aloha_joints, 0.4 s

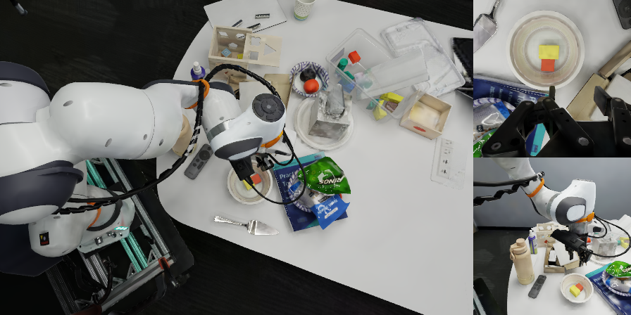R joints -27 5 14 -137 -4 142 -7, 477 -119 163, -2 -1 -100, 8 100 -1, 55. Camera 280 -306 1076, 15 23 -96, 84 -55 0
[-0.480, 0.083, 0.238, -2.398, -0.070, 2.472, -0.116, 0.63]

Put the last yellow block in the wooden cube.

[-0.520, 0.070, 0.213, -2.434, -0.028, 2.516, -0.222, 0.63]
